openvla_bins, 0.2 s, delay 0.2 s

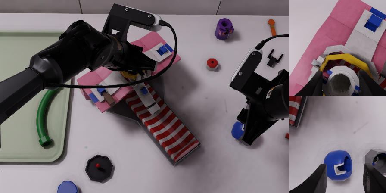R 217 31 785, -15 17 97, 55 -80 22, 35. L -37 -85 810, 24 -2 97, 92 31 -22, 34. Camera 864, -1 -43 -90

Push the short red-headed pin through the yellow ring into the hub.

155 137 146 105 147 116 86 128 128 128 128 128 128 60
